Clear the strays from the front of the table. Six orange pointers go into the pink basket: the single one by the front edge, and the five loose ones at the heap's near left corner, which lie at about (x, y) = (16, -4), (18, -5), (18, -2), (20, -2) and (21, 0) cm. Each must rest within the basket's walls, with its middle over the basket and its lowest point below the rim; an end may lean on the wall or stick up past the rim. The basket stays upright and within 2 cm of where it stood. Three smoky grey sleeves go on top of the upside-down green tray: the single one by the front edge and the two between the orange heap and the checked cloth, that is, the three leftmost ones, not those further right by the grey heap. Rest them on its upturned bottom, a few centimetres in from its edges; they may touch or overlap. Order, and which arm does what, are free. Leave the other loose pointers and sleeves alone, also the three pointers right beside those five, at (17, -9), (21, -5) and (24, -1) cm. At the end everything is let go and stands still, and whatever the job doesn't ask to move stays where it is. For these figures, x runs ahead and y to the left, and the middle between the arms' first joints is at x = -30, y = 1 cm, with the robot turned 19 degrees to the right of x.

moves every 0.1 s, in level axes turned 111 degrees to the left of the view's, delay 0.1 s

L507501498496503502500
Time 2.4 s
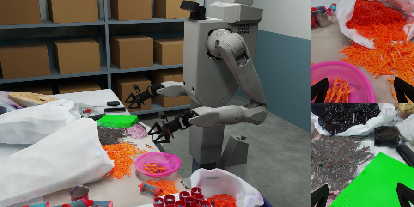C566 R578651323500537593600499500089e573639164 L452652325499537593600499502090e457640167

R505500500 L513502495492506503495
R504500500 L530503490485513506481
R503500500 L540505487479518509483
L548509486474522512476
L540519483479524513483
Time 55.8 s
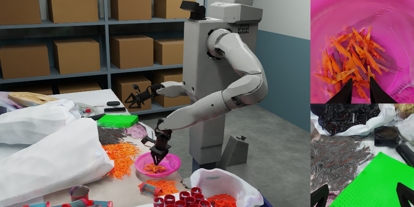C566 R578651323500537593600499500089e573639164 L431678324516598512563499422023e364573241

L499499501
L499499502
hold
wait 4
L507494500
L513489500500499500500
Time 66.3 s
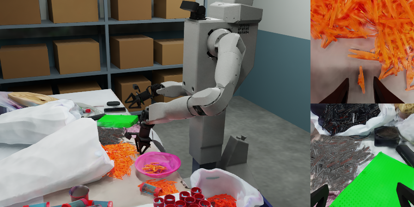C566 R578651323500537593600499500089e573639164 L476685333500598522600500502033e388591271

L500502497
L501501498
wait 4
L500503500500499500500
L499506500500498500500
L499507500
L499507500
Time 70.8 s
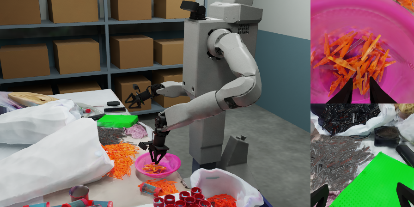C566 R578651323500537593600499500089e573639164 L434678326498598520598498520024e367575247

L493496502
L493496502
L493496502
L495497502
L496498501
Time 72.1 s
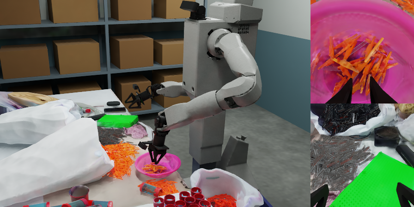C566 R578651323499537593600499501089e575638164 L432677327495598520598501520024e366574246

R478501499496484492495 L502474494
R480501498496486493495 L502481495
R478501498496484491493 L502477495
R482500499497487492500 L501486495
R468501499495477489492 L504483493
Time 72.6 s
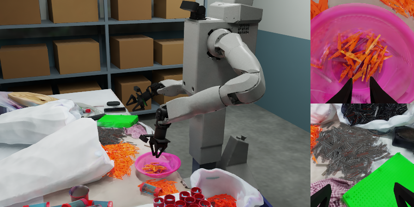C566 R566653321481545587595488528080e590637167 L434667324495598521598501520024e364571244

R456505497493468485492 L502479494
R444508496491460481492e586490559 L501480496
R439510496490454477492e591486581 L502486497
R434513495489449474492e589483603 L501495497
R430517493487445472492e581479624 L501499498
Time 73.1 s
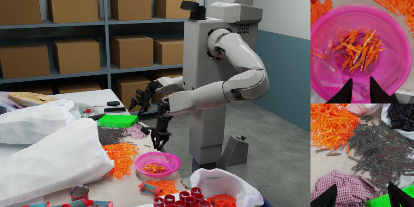C566 R546655319456557569573478565064e611636182 L434659324495598521598501520024e363568242

R429521492486441469492e569476642 L501501498
R425526491485436466492e553473659 L501501498
R420532488483430462492e534471675
R415538487482423458492e514468691
R413544486481417454492e494466701
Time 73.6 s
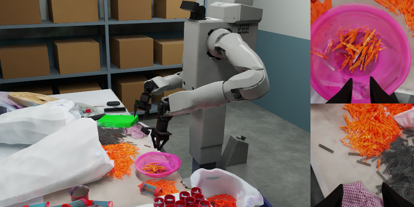C566 R527657318442567546541476588048e621635205 L434659323495598521598500520024e363568242

R416547486481415452492e478464702
R426548487483419452492e471463692
R430552487483417450493e457462689
R433556488483416449500e444460687
R443556491485420450500e442460675
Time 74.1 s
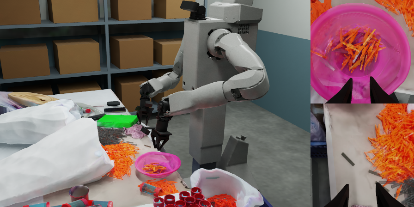C566 R512662315438576522508479597034e621634227 L434659323495598521598500520024e363568242

R454555493487424451500e441459663
R463555495489431455500e443462645
R474554498491439458500e448464628
R485550503493448462500e453466611
R494544506495457466500e460469593
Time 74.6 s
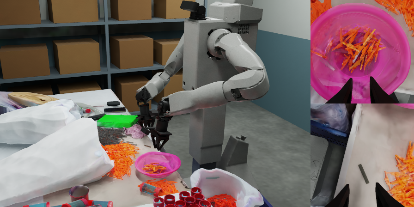C566 R500671311449586495470487594034e615630248 L434659323495598521598500520024e363568242

R500536509497466471500e468472576
R505527512499474477500e475476559
R506517513500483484500e482482542
R504507513501491491500e489488525
R500498510501498498500
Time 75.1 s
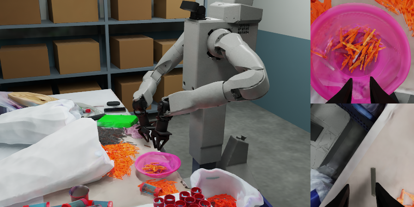C566 R500681312476595480441502581034e607625265 L434659323495598521598500520024e363568242

R499497503
hold
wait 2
R499503500
R497505500
R495508501
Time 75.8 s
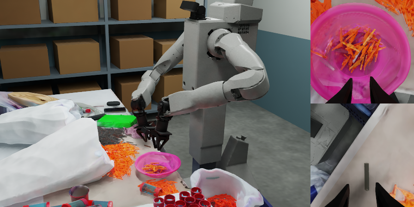C566 R500680314475595481442501581034e606624268 L434659323495598521598500520024e363568242

R494510501
R493510500
R495511500
R497510500
R499509500
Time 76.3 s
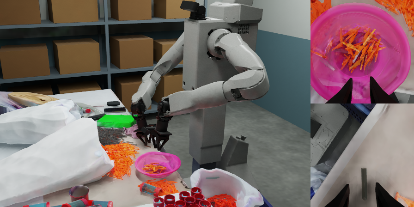C566 R499686314475595480442501581034e604625267 L434659323495598521598500520024e363568242

R499506500
R499506500
R498504500501500500495
R498502500501500500495
R498500499500500500492
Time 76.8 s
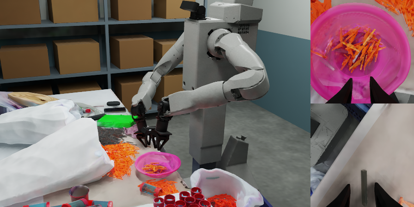C566 R499688314475595481441501581029e603626267 L434659323495598521598500520024e363568242

R499500500500500500492
R499500500500500500492
R499500500500500500492
R499500500500500500492
R500500500500500500493
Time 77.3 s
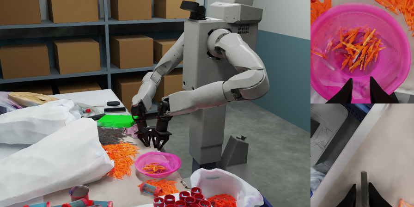C566 R498688314475595481441501581013e603626267 L434659323495598521598500520024e363568242

R500500500500500500495
R501500500500500500495
R500500500500500500495
hold
hold
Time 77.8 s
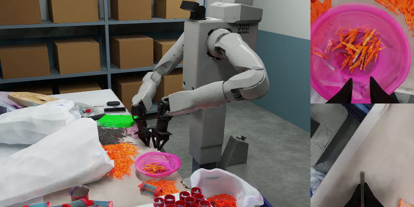C566 R498688314475595481441501581004e604625267 L434659323495598521598500520024e363568242

R505492502
R510484503500500500506
R528475507
R547471514501502499500
R565473522502504497500
R571478521502504497500
R572484518501503498500
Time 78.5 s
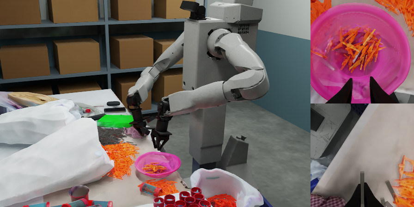C566 R519675319476596483444501583005e619618265 L434659323495598521598500520024e363568242

R572487517501503498500
R572490516501504497500
R572492516501504497500
R572495516501504498500
R572497516500504498500
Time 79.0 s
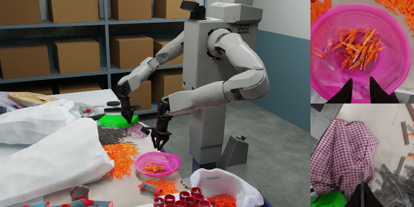C566 R554670328478597486448501585005e639607258 L434659323495598521598500520024e363568242

R573500516500504497500
R573502516501504497500
R567504515501504498500
R562506513500503498500
R550508511500503498500
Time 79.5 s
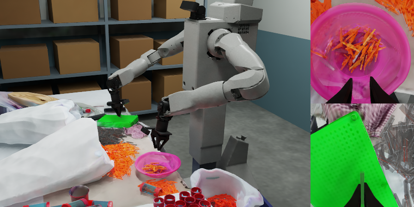C566 R588671336482598488453502588005e650598251 L434659323495598521598500520024e363568242

R538509509
R523508505
R514507503
R506504502500501500520
R501502501501501500520
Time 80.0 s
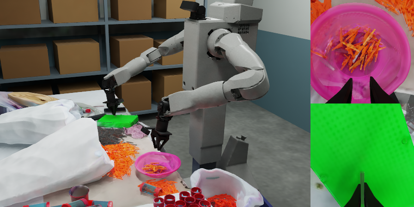C566 R601675339483598489455502589012e653595249 L434659323495598521598500520024e363568242

R499501500501500501513
hold
hold
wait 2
R492494500500499500500
R484490499500498500500
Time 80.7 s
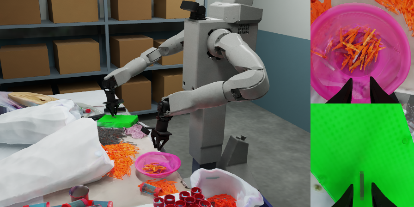C566 R599675339482598490455501589024e652596250 L434659323495598521598500520024e363568242

R464486498500495500500
R447485498500493500500
R431487498501492501500
R425491496501491501500
R425495495500491501505
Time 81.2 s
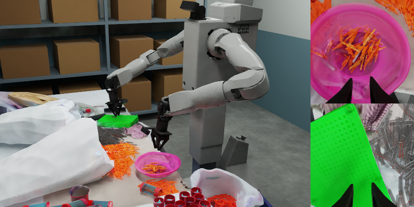C566 R575669337483598488446501584024e645600256 L434659323495598521598500520024e363568242

R425498496500491501505
R426499498501491501505
R426500497501491501500
R428504497500492501500
R429508497500492501500
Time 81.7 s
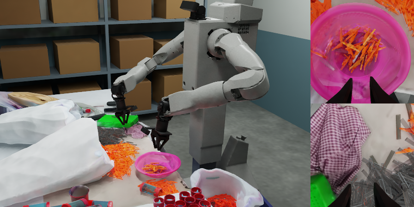C566 R540670334484598485433501574030e628609268 L434659323495598521598500520024e363568242

R442512498500493500500
R453513497500495500500e468504520
R472512499500497500500e481499514
R490510504500499500500
R499509507
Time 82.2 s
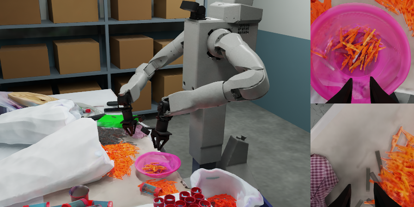C566 R520677331486597483427502568030e613613276 L434659323495598521598500520024e363568242

R501512503
R500511501
R499508500
R499507499e500497504
R500506499e501496504
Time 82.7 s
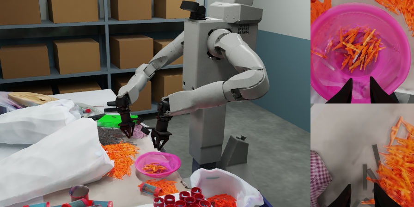C566 R520681333485598484427501568030e612614276 L434659323495598521598500520024e363568242

R502503500
R501498504
R501498504
hold
hold
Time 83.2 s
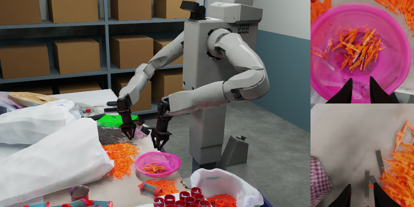C566 R520683332486598483427502568030e612613277 L434659323495598521598500520024e363568242

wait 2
R501502503500500500505
R501505506501500500505
R501509506
R501511505
R499510502
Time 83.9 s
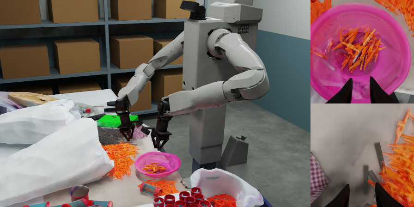C566 R521685335486598484427501569034e612613277 L434659323495598521598500520024e363568242

R499509500
R499508499
R500507499
R500506498499499499495
R499504497499499499495
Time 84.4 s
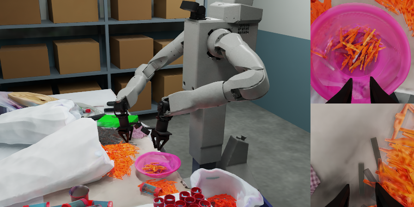C566 R522687337486598484427501569032e611614277 L434659323495598521598500520024e363568242

R498502498500499500492
R499501499500499500492
R500501499500500500492
R499501499500500500492
R500501499500500500492
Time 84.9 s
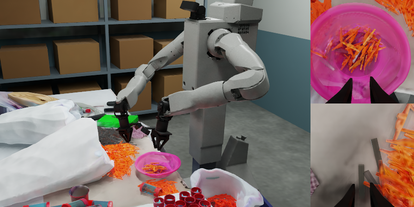C566 R521688337486598484427501569016e610614277 L434659323495598521598500520024e363568242

R500501499500500500493
R500501499500500500495
R500501499500500500495
R500500500500500500495
R500500500500500500495
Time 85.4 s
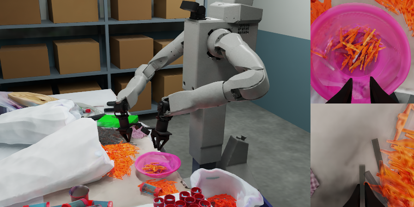C566 R521688336486598484427501569006e611614277 L434659323495598521598500520024e363568242

R500500500500500500495
R504492498500500500495
R507484496500500500506
R524472495
R542464496500503500500
R562466501501505499500
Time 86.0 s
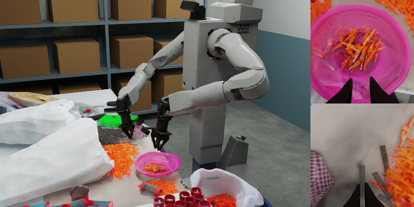C566 R524681332485597483426501567006e616612275 L434659323495598521598500520024e363568242

R571471503501505499500
R575481502500504499500
R577485501500504499500
R577491502500504499500
R578496501499504499500
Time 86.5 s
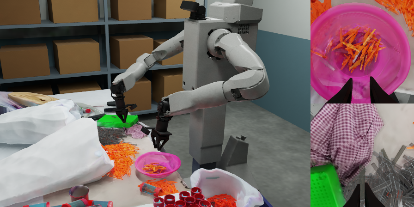C566 R560669334485598485431501572006e640600264 L434659323495598521598500520024e363568242

R571502501499504499500
R564507502500504499500
R550511501500504500500
R537512499
R523511499
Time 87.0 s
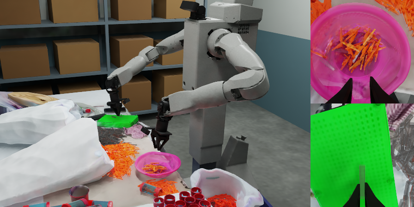C566 R590672335485598486436501577006e652592254 L434659323495598521598500520024e363568242

R514509500
R505505501500501500518
R501503500500501500518
R500501500500500500512
hold
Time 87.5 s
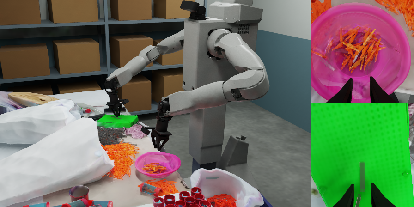C566 R593674335485598486436501577023e653592252 L434659323495598521598500520024e363568242

hold
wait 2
R492494501
R484489501500498500500
R461486500500494501500
R442484501501492501500
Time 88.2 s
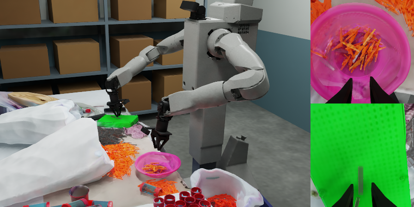C566 R588672334486598484434502575023e650593255 L434659323495598521598500520024e363568242

R427487501501491501505
R422491499500490502505
R423496500500490501506
R424497500501490501500
R423500500501490501500
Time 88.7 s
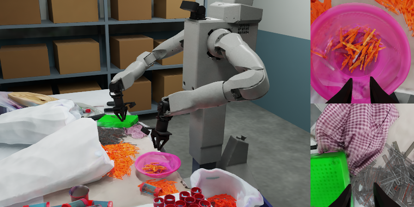C566 R553669334488598483423501563030e636601268 L434659323495598521598500520024e363568242

R423502501500491501500
R426506501500491501500
R425509500500491501500
R435513499500491500500e451508526
R445516499500492500500e457505522
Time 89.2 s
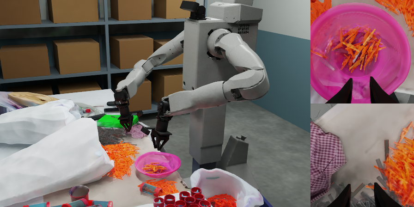C566 R520674333490598480414502551030e615609279 L434659323495598521598500520024e363568242

R467513502501495500500
R484509504501498501500
R501512504
R504514503
R501511501e499497503
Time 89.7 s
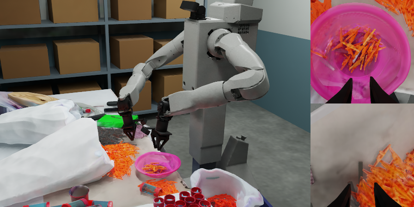C566 R511680334491598481412501547030e604610284 L434659323495598521598500520024e363568242

R501510499e500497503
R501506499
R500502502
R499500503
hold
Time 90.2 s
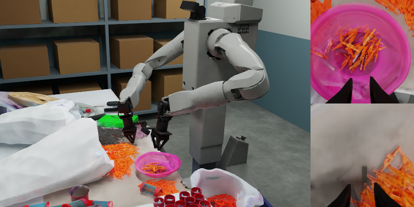C566 R512684333492598480412502547030e604610284 L434659323495598521598500520024e363568242

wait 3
R498502497
R496504492
R495506491
R495506491
R497508493
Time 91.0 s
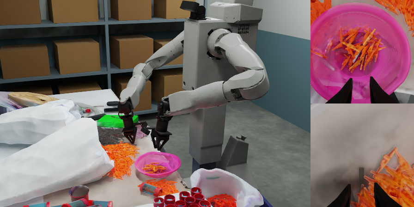C566 R510684332491598481412501547030e604611284 L434659323495598521598500520024e363568242

R499509495
R500508498
R500507499
R501505499500500500495
R500504498499499500495
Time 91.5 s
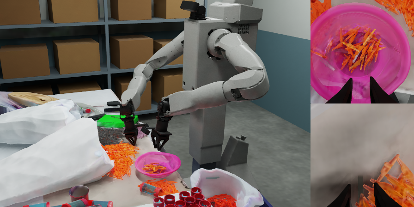C566 R509687331490598481412500547029e603612283 L434659323495598521598500520024e363568242

R501503498499499500492
R500502499500500499492
R500501498500500499492
R500501498500500500492
R500500500500500500493
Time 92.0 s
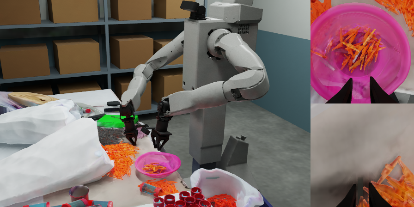C566 R509688331491598481412501547013e603612283 L434659323495598521598500520024e363568242

R501501500500500500495
R500500500500500500495
R501500499500500500495
R500500500500500500495
R500500500500500500495
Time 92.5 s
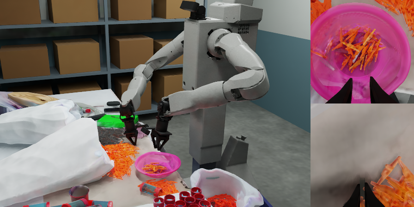C566 R509688331491598481412501547006e605611283 L434659323495598521598500520024e363568242

R505492497500500500495
R511483495500500500506
R532473493500503500500
R553467495500505500500
R573469497500507499500
R583473498500508498500e568472473
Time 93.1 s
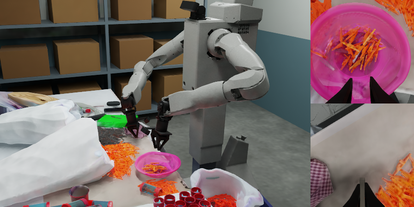C566 R522677326489597481413500549006e618607278 L434659323495598521598500520024e363568242

R588478497500509499500e568470468
R593480496500509499500e567468462
R599484497500509499500e566467456
R606487497500510499500e565465451
R607494496500510499500e559467449
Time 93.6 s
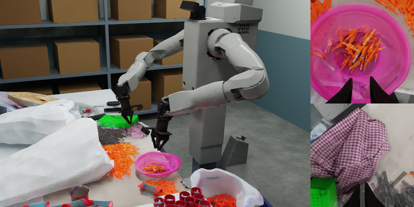C566 R554670327488598482419501559006e641597266 L434659323495598521598500520024e363568242

R606499494500510499500e553468449
R594506494500509499500e543473455
R580510494499507499500e532478463
R554511494499505499500e519487476
R529510497499503499500
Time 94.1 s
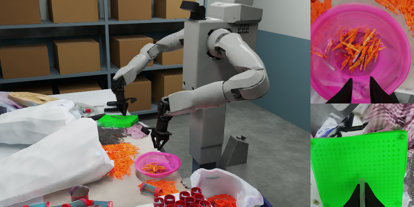C566 R592672325488598483427503568006e656588252 L434659323495598521598500520024e363568242

R503505498500500501518
R495502500500499502518
R498501500500500501512
hold
hold
